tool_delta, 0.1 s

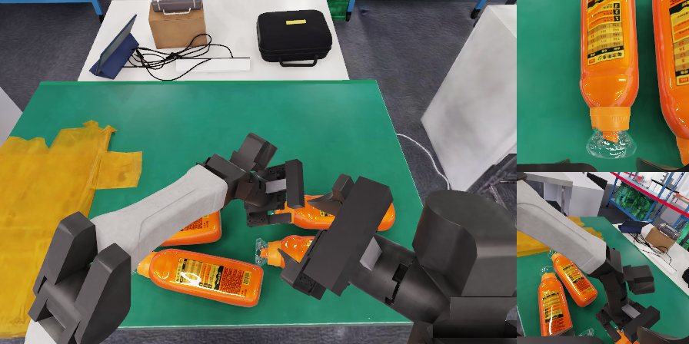R 59 379 176, -70 34 63, 54 -33 78, 72. L 24 648 364, 54 81 22, 1 26 -97, 74. Camera 715, 1 81 58, 100 -1 0

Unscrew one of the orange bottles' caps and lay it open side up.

R499500500500500500500 L496511512496497495501
